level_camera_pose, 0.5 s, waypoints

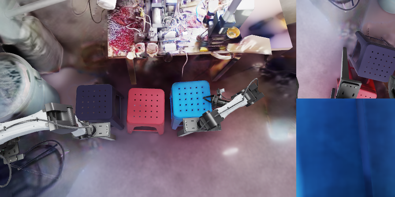R 442 1356 354, -84 42 35, 41 91 -9, 74. L -548 852 19, -12 99 -4, -31 0 95, 98. Camera 1087, 1 97 26, 100 -1 0
R610839338416542535541591491074 L363713255488599496469500595098

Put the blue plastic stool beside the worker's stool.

R606817338413531538532595498025 L363713255488599496468500595098
